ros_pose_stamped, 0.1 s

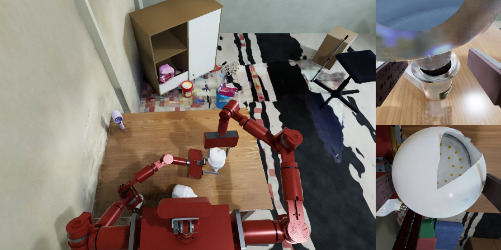R 400 -177 198, -15 2 -99, 5 -100 -3, 92. L 381 -181 66, -8 -95 -30, -100 8 -1, 64. Camera -93 -12 1263, 54 -1 -84, -4 -100 -1
right_pose: {position: {x: 0.4004, y: -0.1772, z: 0.1979}, orientation: {x: -0.997, y: -0.025, z: 0.077, w: 0.013}}
right_gripper: {position: 0.0915}
left_pose: {position: {x: 0.3810, y: -0.1806, z: 0.0656}, orientation: {x: 0.545, y: -0.596, z: 0.401, w: 0.433}}
left_gripper: {position: 0.0641}

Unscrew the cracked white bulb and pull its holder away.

right_pose: {position: {x: 0.4000, y: -0.1771, z: 0.1981}, orientation: {x: -0.997, y: -0.025, z: 0.077, w: 0.013}}
right_gripper: {position: 0.0698}
left_pose: {position: {x: 0.3816, y: -0.1810, z: 0.0652}, orientation: {x: 0.546, y: -0.596, z: 0.401, w: 0.432}}
left_gripper: {position: 0.0240}
